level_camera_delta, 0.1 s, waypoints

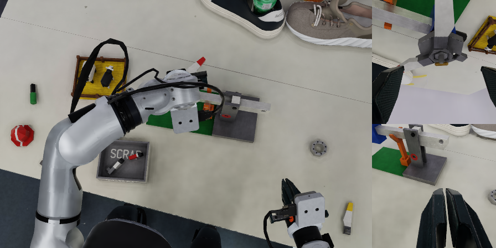R 205 798 116, -18 36 91, 98 1 19, 3. L -22 751 315, -9 90 42, -98 -1 -19, 81. Camera 947, 0 96 29, 100 0 0

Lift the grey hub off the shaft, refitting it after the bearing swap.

R499499500501500500499 L498536514498492500501
